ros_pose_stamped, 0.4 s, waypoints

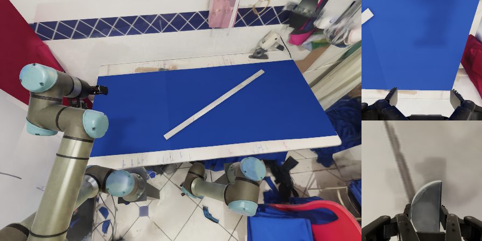R -4 -21 -827, -5 -3 -100, 47 -88 0, 50. L 367 380 435, 50 -1 -87, 1 100 -1, 87. Camera -123 30 1021, 47 -3 -88, -10 -99 -2
right_pose: {position: {x: -0.0043, y: -0.0207, z: -0.8274}, orientation: {x: 0.970, y: 0.243, z: -0.026, w: 0.008}}
right_gripper: {position: 0.0498}
left_pose: {position: {x: 0.3670, y: 0.3796, z: 0.4351}, orientation: {x: 0.001, y: 0.966, z: -0.007, w: 0.258}}
left_gripper: {position: 0.0874}

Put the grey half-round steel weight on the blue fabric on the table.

right_pose: {position: {x: -0.0740, y: 0.0357, z: -0.7475}, orientation: {x: 0.896, y: 0.443, z: -0.021, w: 0.017}}
right_gripper: {position: 0.0102}
